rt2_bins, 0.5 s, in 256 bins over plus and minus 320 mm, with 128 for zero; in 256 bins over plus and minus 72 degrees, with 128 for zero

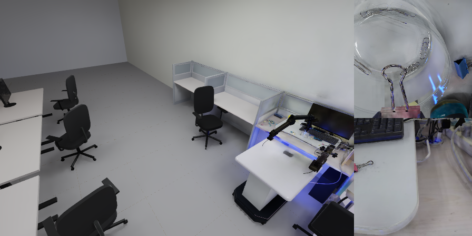R 235 -295 128, 96 3 -29, 1 -100 -9, 88. L 410 36 158, 18 -10 -98, 98 0 18, 25. Camera -2172 -513 1573, 46 71 -54, 84 -55 0

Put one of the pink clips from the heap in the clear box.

0 128 128 128 128 128 128 0 129 133 108 134 138 129 213
